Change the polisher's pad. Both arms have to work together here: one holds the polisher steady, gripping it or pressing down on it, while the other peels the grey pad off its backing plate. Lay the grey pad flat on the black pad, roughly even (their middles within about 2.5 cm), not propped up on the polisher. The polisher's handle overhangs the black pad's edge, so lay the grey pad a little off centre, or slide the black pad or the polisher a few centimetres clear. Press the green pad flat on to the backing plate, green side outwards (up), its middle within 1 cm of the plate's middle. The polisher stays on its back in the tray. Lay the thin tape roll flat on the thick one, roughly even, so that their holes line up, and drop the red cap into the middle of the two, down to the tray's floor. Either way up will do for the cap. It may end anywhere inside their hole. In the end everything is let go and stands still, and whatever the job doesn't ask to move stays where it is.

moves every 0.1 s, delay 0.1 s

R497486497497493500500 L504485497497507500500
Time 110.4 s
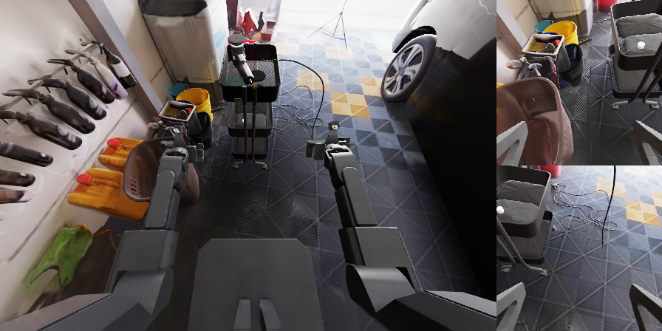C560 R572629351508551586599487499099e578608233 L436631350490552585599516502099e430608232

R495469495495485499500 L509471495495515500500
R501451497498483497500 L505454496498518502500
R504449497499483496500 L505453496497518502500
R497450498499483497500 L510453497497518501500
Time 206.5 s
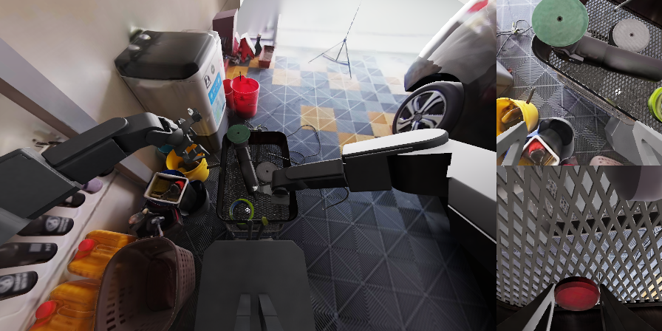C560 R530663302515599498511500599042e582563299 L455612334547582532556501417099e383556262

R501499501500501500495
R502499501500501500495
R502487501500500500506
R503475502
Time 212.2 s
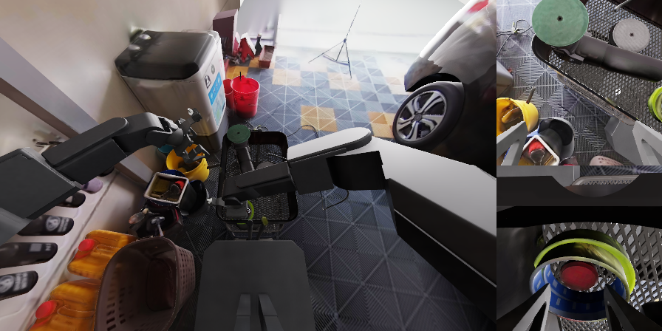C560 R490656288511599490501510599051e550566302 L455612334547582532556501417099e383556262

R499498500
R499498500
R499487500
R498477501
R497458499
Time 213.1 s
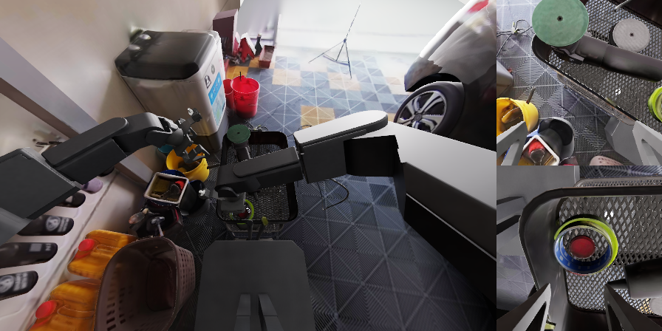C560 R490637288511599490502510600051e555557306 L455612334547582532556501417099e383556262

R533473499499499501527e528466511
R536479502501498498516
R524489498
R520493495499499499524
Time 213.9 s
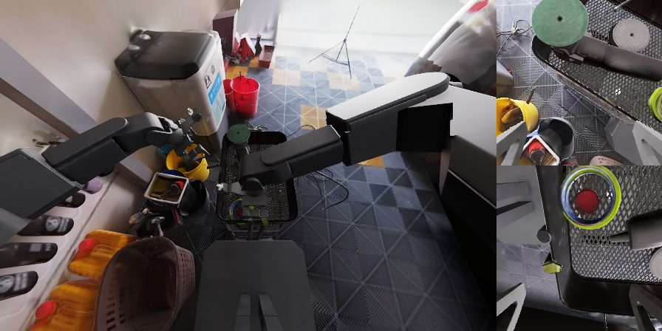C560 R505625288510599490501510599099e568543311 L455612334547582532556501417099e383556262

R515495498
R514495499
R514494500
R514494500
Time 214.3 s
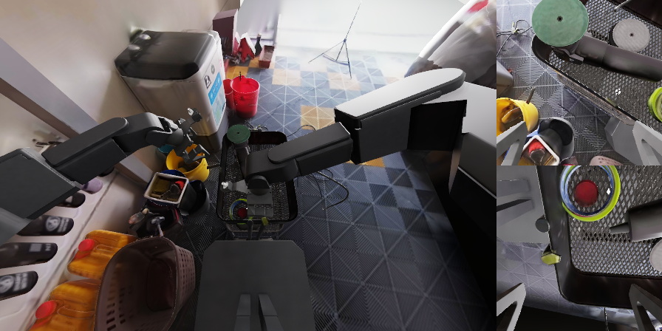C560 R508624288510599489502510599099e571542311 L455612334547582532556501417099e383556262

R513495500
R511496500
R509497500
R507497500
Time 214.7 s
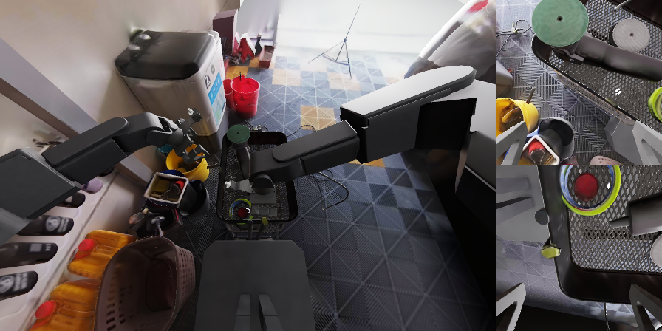C560 R510623288510599489502511599099e573540311 L455612334547582532556501417099e383556262

R507497500
R507497500
R505498500
R502499500
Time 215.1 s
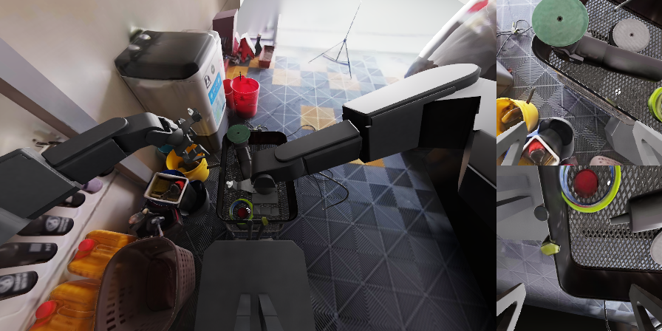C560 R511623288510599490502510599099e574540311 L455612334547582532556501417099e383556262

R501499499
hold
hold
hold
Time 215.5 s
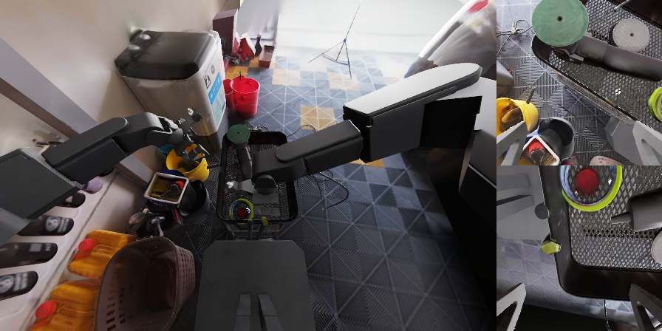C560 R511623288510599489501511599099e574540311 L455612334547582532556501417099e383556262

hold
hold
hold
hold
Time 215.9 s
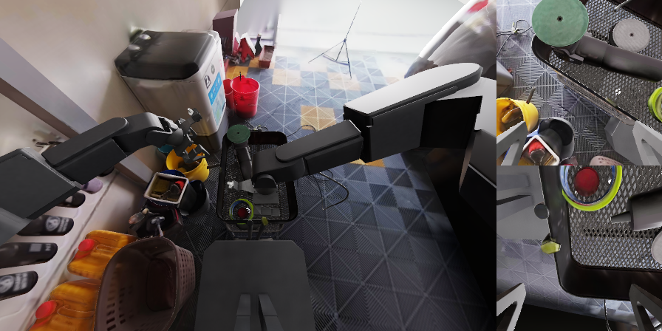C560 R512623288511599489501510599099e574540311 L455612334547582532556501417099e383556262

hold
hold
hold
hold
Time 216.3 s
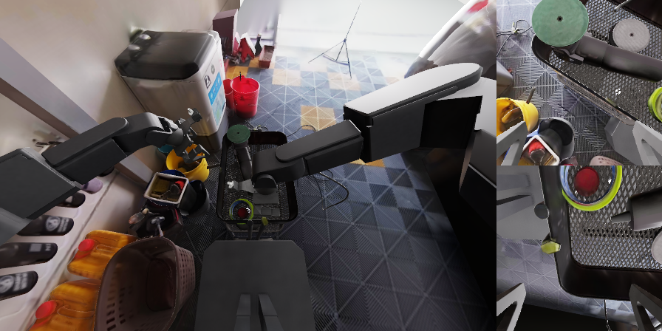C560 R512623288511599489501511599099e574540311 L455612334547582532556501417099e383556262

done
